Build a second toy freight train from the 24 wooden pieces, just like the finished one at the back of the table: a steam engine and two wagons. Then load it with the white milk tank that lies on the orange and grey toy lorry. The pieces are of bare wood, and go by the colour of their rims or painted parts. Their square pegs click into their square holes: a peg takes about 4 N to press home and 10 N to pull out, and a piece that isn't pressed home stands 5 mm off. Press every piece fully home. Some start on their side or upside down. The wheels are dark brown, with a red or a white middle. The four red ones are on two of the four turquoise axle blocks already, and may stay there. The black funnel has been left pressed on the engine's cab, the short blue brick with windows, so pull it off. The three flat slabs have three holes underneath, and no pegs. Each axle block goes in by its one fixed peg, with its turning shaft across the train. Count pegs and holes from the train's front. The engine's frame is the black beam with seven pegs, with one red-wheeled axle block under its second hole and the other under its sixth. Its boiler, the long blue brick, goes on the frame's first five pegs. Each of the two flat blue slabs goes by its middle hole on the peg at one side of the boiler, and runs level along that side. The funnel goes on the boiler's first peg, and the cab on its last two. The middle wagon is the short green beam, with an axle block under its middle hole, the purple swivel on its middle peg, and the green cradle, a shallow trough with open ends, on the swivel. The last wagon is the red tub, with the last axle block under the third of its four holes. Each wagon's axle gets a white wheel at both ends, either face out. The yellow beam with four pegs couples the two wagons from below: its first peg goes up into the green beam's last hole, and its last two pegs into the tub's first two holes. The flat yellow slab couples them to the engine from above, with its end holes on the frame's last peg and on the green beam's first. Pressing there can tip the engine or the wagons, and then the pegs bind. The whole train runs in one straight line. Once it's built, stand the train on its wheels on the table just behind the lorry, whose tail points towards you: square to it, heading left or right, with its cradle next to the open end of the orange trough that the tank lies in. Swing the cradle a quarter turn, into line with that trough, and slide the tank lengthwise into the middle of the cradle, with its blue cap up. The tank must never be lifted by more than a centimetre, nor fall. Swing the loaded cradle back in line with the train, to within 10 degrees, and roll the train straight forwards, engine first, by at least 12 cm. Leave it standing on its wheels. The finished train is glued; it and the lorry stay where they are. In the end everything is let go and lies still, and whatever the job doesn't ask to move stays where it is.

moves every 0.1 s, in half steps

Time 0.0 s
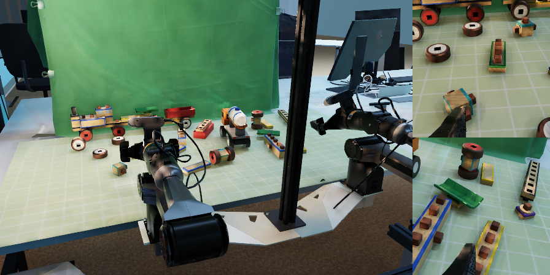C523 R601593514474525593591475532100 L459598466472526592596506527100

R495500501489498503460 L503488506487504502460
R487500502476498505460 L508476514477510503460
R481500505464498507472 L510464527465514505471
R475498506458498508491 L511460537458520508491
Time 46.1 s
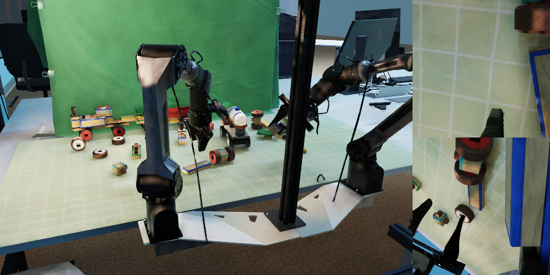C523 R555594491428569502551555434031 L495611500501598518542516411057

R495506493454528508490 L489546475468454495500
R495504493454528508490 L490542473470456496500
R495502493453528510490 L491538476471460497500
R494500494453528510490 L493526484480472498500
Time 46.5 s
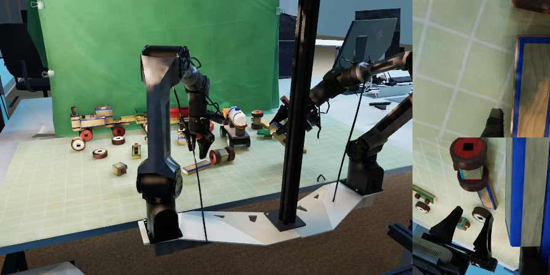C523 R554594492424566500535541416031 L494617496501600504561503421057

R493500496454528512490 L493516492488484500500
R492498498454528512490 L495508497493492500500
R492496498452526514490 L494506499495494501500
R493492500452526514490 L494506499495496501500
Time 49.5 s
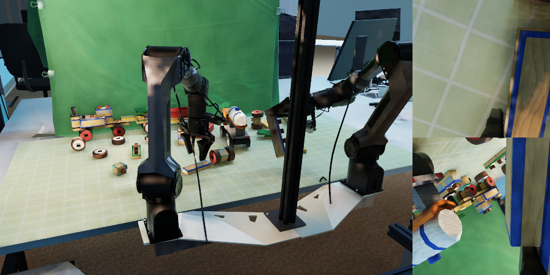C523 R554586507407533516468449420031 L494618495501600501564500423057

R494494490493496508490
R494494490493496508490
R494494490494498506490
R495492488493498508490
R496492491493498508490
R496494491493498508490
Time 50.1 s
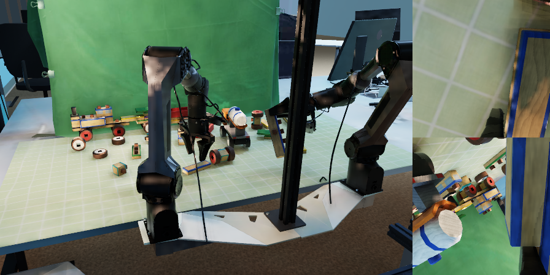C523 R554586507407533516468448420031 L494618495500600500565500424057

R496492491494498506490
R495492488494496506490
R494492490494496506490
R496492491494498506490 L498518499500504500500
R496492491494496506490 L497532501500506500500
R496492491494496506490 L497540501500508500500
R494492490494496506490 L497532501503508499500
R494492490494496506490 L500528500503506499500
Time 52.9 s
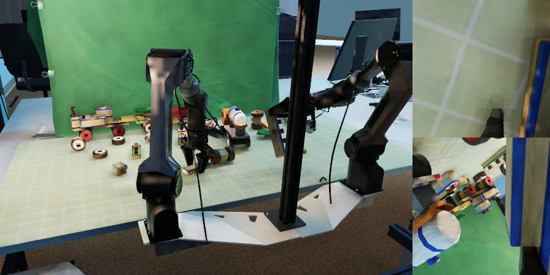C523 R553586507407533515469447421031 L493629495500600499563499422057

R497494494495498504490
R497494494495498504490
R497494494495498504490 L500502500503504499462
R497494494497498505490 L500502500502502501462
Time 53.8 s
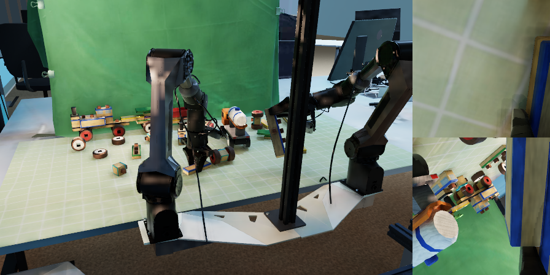C523 R553585507406532514470446421031 L493629495500600499562499422031

R499498495
hold
hold
hold
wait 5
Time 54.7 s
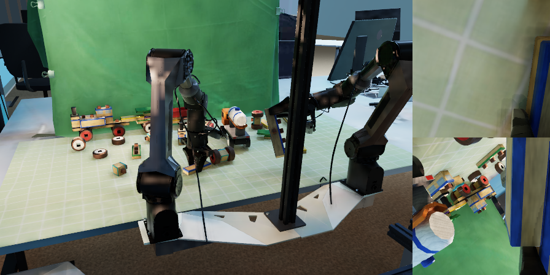C523 R553585506406531514471445421031 L493629495500600499562499422031

R498500499 L502476501502502501490
R498500499500498500490 L504454500
L503440490504512505490
L502438480507522508490
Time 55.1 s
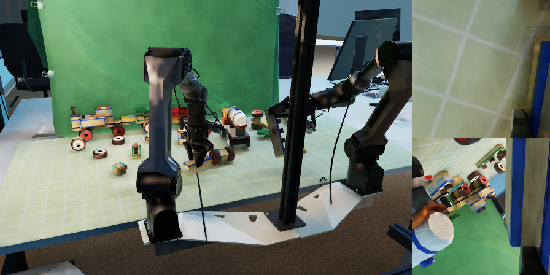C523 R553585506406531513471445422031 L493623494500600501561501421031

L502448469508534514490
L500458465511542520490
L495466460512546523490
L493470461511546525490
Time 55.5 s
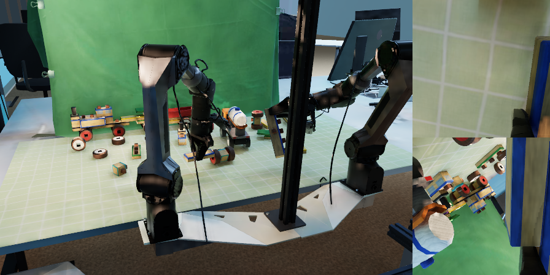C523 R553585506406531513471445422031 L494615490493599509542511410031

L492470465511546525490
L493472473514546524490
L498474480514546524490
L501474487516546523490
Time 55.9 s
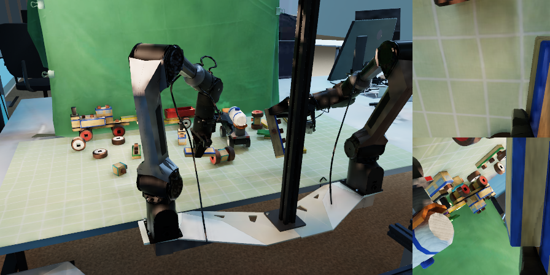C523 R553585506406531513471445422031 L495611486486597520517522404031

L504474493516546523490
L507474500516544523490
L513474505517544522490
L518474508519546523490
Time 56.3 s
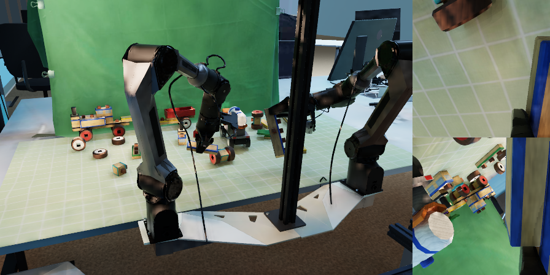C523 R553585506406531513471445421031 L497606486482593532491531405031

L522474510520546521490
L526472511520546521490
L532470512521546519490
L537468512522546518490
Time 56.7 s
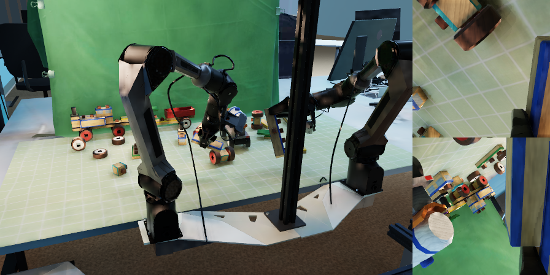C523 R553585506406531513471445421031 L502602487482587545465537414031

L541468513524546519490
L544466512525546517490
L548464509525548517490
L550462506525548517490
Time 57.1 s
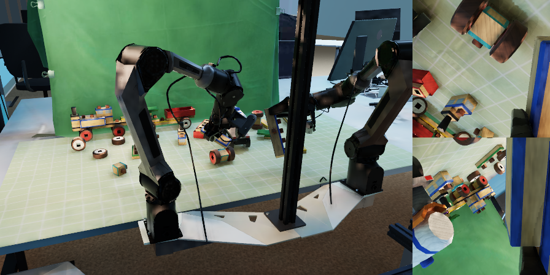C523 R553585506406531513471445421031 L509597488487580559443543430031

L555464504525548517490
L559464502525546517490
L566466502524546514490
L570468499523546516490
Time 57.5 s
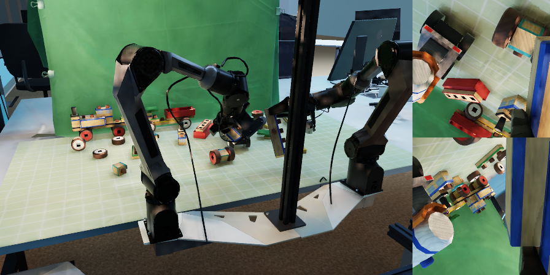C523 R553585506406531513471445421031 L518592488497572570424544452031

L580474498523548516490
L586478495524548519490
L595482493524548519490
L601482489522548518490
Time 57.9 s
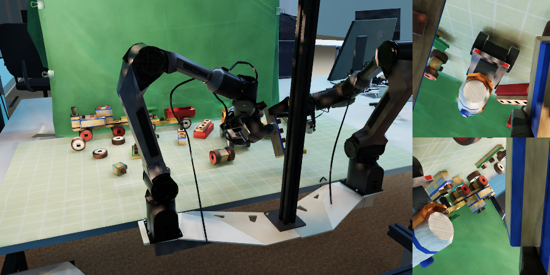C523 R553585506406531513471445421031 L530590487508564576411540476031

L574486492516534512490
L574488488516534512490
L575488483517532510490
L569488485516530509490
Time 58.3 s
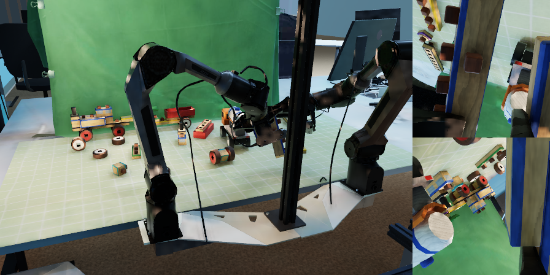C523 R553585506406531513471445421031 L541589485518559579406535495031

L564492489514528508490
L559496495512524507490
L555500497512522507490
L543502506510516503490
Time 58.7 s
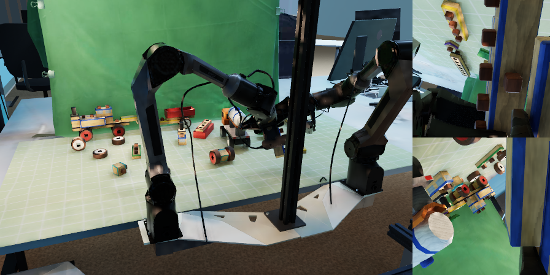C523 R553585506406531513471445421031 L548589484524556579405531507031

L531504511506510501490
L523502516504506500490
L518502517
L514502515
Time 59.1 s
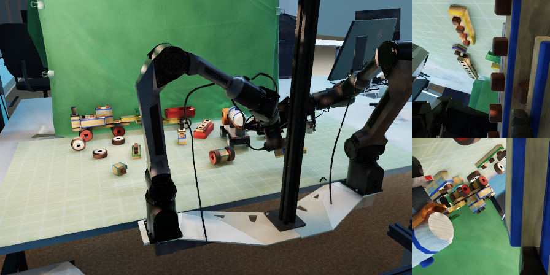C523 R553585506406531513471445421031 L551591485526556579405529510031

L514502515
L516502516
L515500514
L514498508
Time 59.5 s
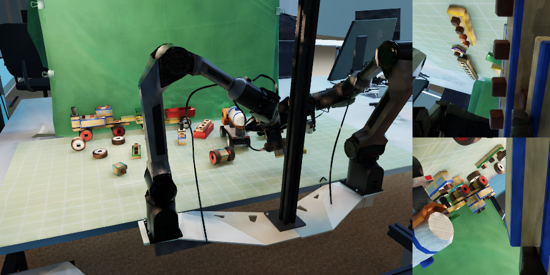C523 R553585506406531513471445421031 L551592487526556579405529510031

L511496504
L510494503
L510494503
L510494503
L510494503
L510494503
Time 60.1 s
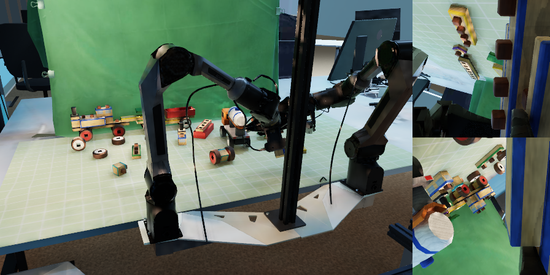C523 R553585506406531513471445421031 L552592487526556579405529511031

L508496502
L506498501
L504498500
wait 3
L503500506
L505502512
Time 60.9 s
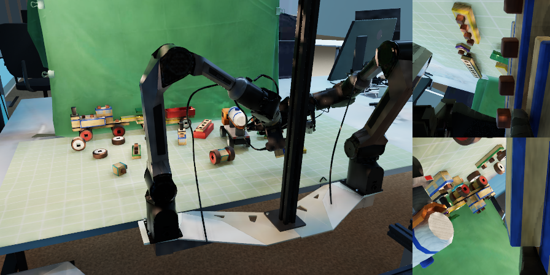C523 R553585506406531513471445421031 L553592488527555579405530512031

L505504515
L506504513
L506504510
L504502505
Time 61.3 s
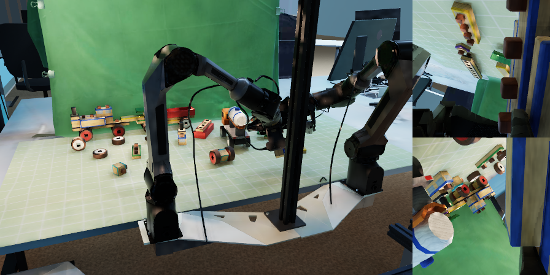C523 R553585506406531513471445421031 L553592490527555579405530512031

hold
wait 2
L502502501
L501502503
L501502505
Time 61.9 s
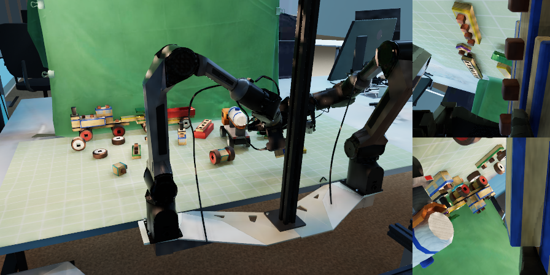C523 R553585506406531513471445421031 L554593490527555579405530512031

L501502505
L501504505
L501504505
L500504504
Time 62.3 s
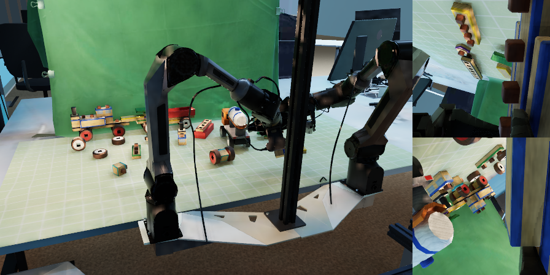C523 R553585506406531513471445421031 L554593491527555579405530512031

L500504504
hold
hold
hold
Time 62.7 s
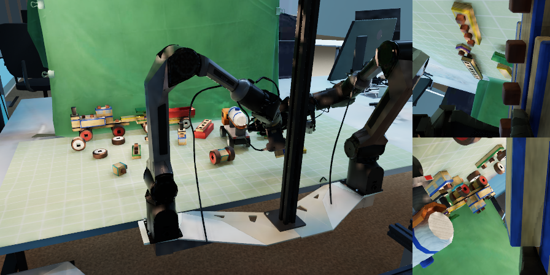C523 R553585506406531513471445421031 L554593492527555579405530512031

hold
R497498494499498502490 L498506503
R495494488498496503490 L497508505502500501490
R496492484495494504490 L495512509
R493490480494492506490 L494514510501498503490
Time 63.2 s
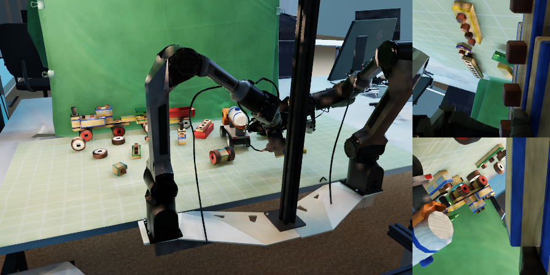C523 R553585506406531513471446421031 L554594492528554579406531512031

R492488474493492508490 L494518510
R490486469492490509490 L491520511497494501490
R489486471492490509490 L493518508499494502490
R491486472493490508490 L494516503502496501490
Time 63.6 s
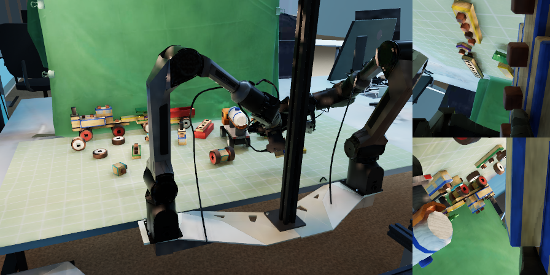C523 R553585506406531513471446421031 L554594493528553580406531512031

R491486472493490508490 L494516503501498505490
R491486472491490508490 L494514503501500510490
R491484472491490508490 L491514504498502511490
R491484472491490508490 L490512506496502511490
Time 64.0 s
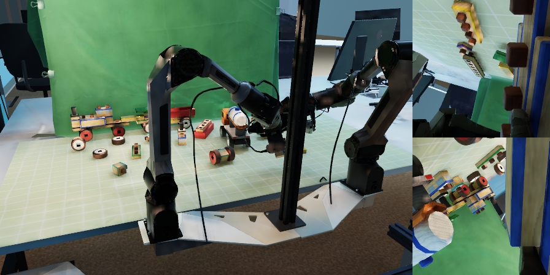C523 R553585506406531513471446421031 L554595493528553580406530513031

R491484472491490508490 L490512506494498506490
R491484472492490509490 L490514506494498503490
R495490481494494506490 L495510501497498501490
R498494492496498502490 L498506499498498499490
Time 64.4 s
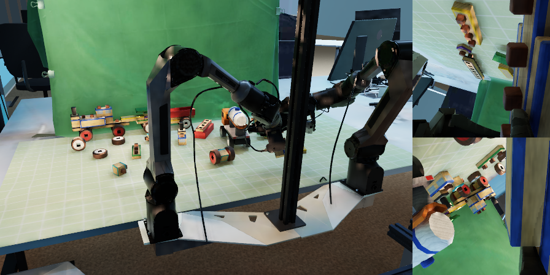C523 R553585506406531513471445421031 L554595493528554579405530513031

R498494492 L497504498
R499496497499500502490 L499502497500500500490
R502500501500502500490 L500500496502502501490
R502502504 L500498496
R504504509501504498490 L500496496
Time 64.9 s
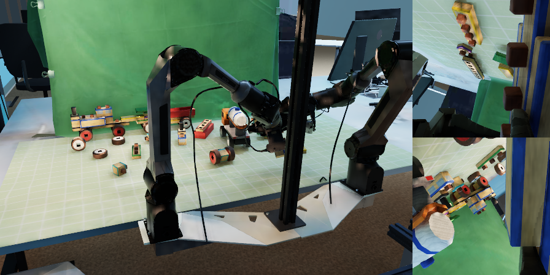C523 R553585506406531513471446421031 L555595493528554579406530513031

R506506513502506497490 L501492494499500497490
R506506513502506497490 L501492494
R507508516502508497490 L501490494
R507508516503508495490 L502490492501502498490
R507508516503508495490 L502490492
R507508516503508495490 L502490492
R507508516503508495490 L502490492
R507508516503508495490 L502490492
R507508516503508495490 L502490492
R507508516503508495490 L501490494
R507508516503506495490 L503492495
R505508515502506497490 L503494495
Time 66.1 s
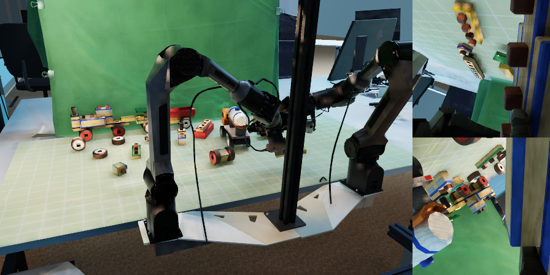C523 R553585506406531513471445422031 L554594493528554579406531513031

R506508513502506497490 L503494495
R505510515503506495490 L503494495
R507510516503506495490 L503494495
R507510516503506495490 L503494495
R505508515502506497490 L502494497
R505510515503506495490 L502494497
R507510516503506495490 L502496497
R507508516503506495490 L504496498
R507508516503506495490 L504496498
R507508516503506495490 L504496498
R507508516505506496490 L504496498
R507508516505506496490 L504496498
R507510516503506495490 L503496499
R507510516503506495490 L503496499
R507510516503506495490 L499500502502500501490
R506508517503506495490 L496504507501498503490
R506510517503506495490 L496504507
R507510516503506495490 L496504507
R507508516505506496490 L497504505502498501522
R507508516503506495490 L497504505502498501522
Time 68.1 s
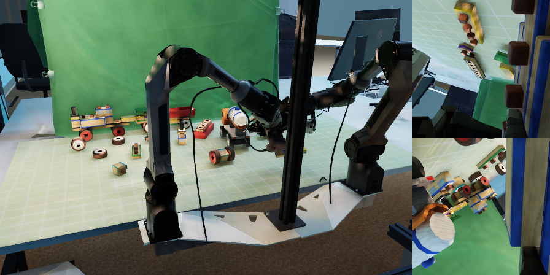C523 R553586507406532515469446422031 L555594492529553579406531514044

R507508516503506495490 L496504507500498500515
R501502505 L488510512
L487510514498494503500
L487512514498494503500
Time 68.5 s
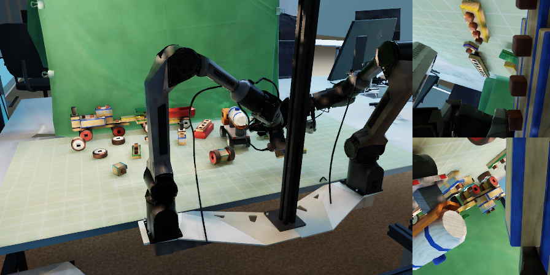C523 R554586508407534517467447422031 L556593491530553579406532514052

L487514514498496503500
L485504498498494503500
L480498486498496503500
L477496480498496503500
L475504488497494505500
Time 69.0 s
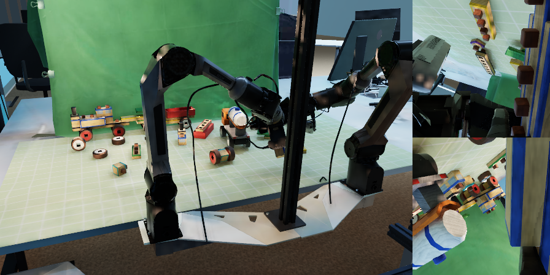C523 R554586508407534517467447422031 L556589488533552579407533516052

L469504482498492508500
L463498472498492508500
L468504479498492508500
L473512496496492507500
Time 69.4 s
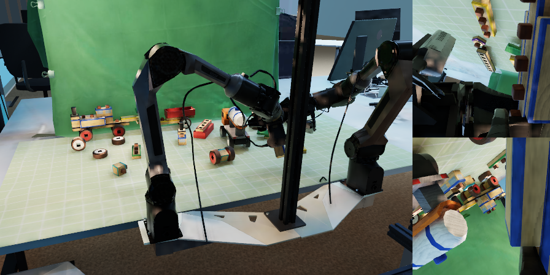C523 R554586508407534517467447422031 L554586483532552579407533517052

L477520507496492507500
L480522511498492508500
L480522511498492508500
L482522511498492508500
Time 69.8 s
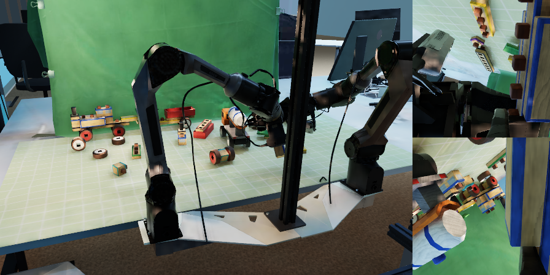C523 R554586508407533516467447422031 L554585482532552579407533516052

L482522511498492508500
L482522511498492508500
L482522511498494508500
L484522512497494505500
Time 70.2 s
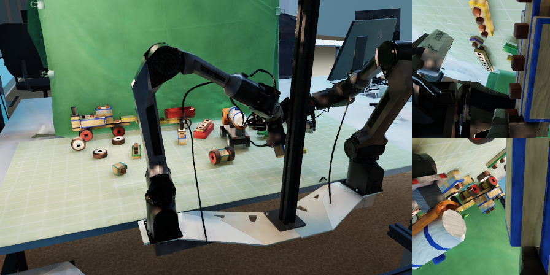C523 R554586508407533516467447422031 L553585482532552579407533516052

L484522512497494505500
L484522512497494505500
L484522512497494505500
L488516509497496505500
L496506502499498502500
L500500500500500500500
L499504502
L496508507
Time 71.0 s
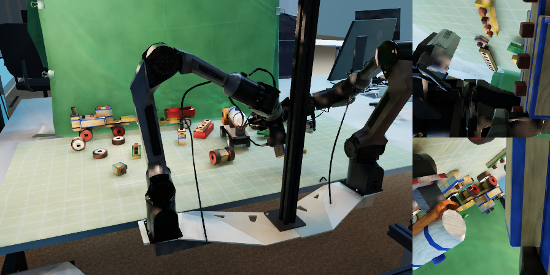C523 R554586508407533516467447422031 L554584481534551579408534517052

L494510510
L493512512
L493512512
L493512512
L493512512
L493512512
L494510510
L495510509
L497510505
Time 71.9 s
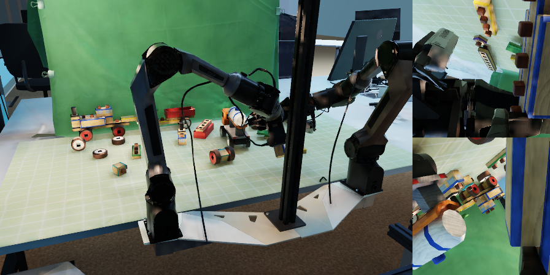C523 R554586508407533516467447422031 L554584481533551579407534517052

L498508503
L498508503
L498508503
L498508503
L498508503
L498508503
L499506502
hold
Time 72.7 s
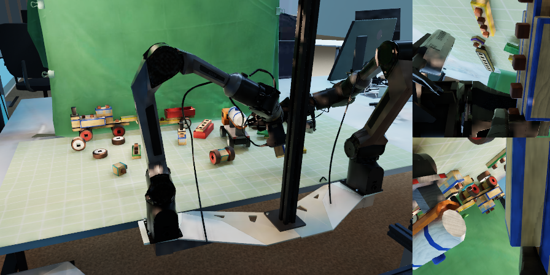C523 R554586508407533516467447422031 L553585482532552579407533516052

L496506502499498502500
L492510507
L491512508498496503500
L489516507498496503500
L489520507497496505500
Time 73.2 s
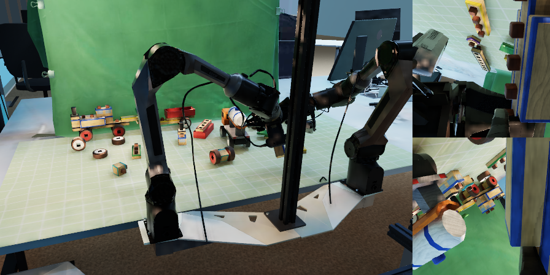C523 R554586508407533516467447422031 L552586483530552580406532514052

L490518506497496505500
L492514502
L494512499
L494510499
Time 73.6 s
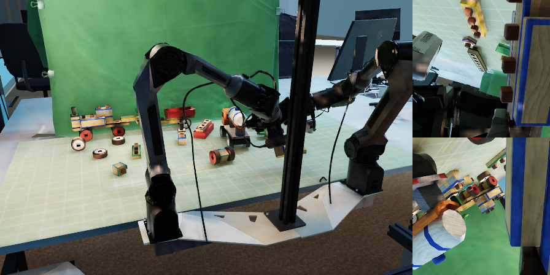C523 R554586508407533516467447422031 L552587484529553580406531513052

L494510499
L494510499
L494508499
L494508499
L494510499
L494508499
L494508499
L494508499
L494508499
L494510499
L494508499
L496506500
L496504500
L497504498
L476500514496488495500
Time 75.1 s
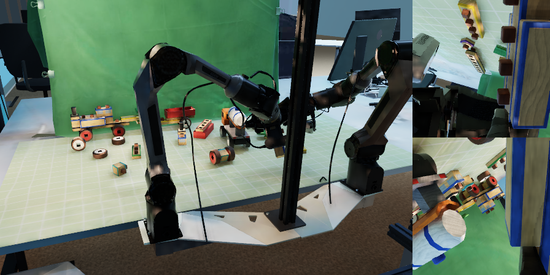C523 R554586508407533516467447422031 L551588484528554580406531512052

L455494529492476486500
L435488541489464480500
L424482544487460474500
R496496491498496503490 L419480540487456471500
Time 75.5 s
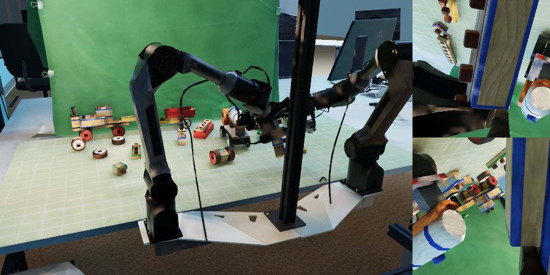C523 R554586508407533516467447422031 L542587491519556581409540494052

R492492482497492505490 L418478538488456470500
R494492483497494505490 L418480533490456469500
R495496488 L417480531490456469500
R492502486506488497490 L418480526490456469500
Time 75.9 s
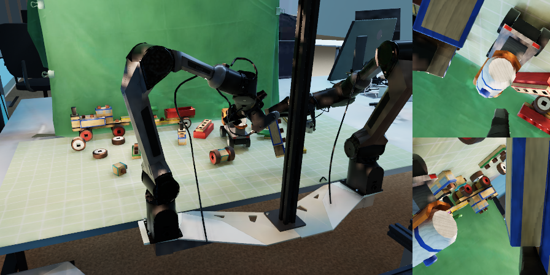C523 R553585507406532514470446421031 L529584497509559581420552471052

R487504479516478493490 L418482522490456469500
R482506471525468489490 L418482517493456468500
R482510467531464486490 L419480515494456466500
R484512468531462486490 L421480512494458466500
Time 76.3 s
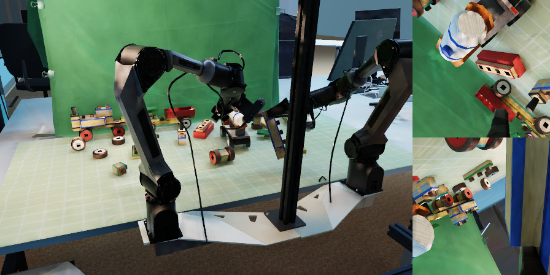C523 R550586503407536503481458411031 L516581500500561579438562452052

R486514469533462487490 L422482508494458466500
R486514469533462487490 L424482504496458467500
R489514468533460487490 L425482502497458466500
R489514471532460489490 L427482499498458464500
